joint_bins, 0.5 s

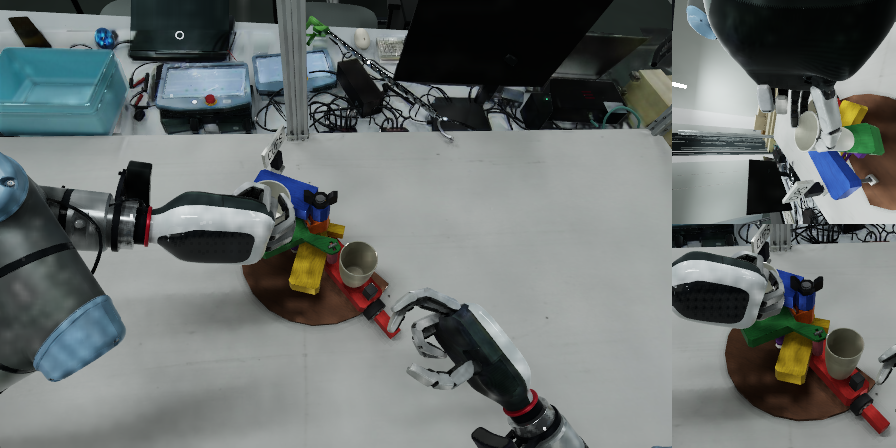R joints -2 -105 126 -127 -37 -73, 296 -161 343, -12 81 57, 99 13 2, 67, tips -29 97 197, -28 178 197, -52 159 185, -19 106 114, -62 116 85. L joints -44 -129 -115 35 125 196, 539 47 303, 55 -16 -82, 36 93 6, 70, tips -66 -89 183, -64 -176 186, -84 -159 173, -37 -102 119, -80 -117 77. Camera 186 -29 844, 50 -7 -86, -6 -100 5

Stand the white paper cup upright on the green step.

128 128 128 128 128 128 175 128 128 128 128 128 128 128 128 128 128 128 128 128 128 128 129 130 128 127 127 129 159 128 128 128 128 128 128 128 128 128 128 128 128 128 128 128
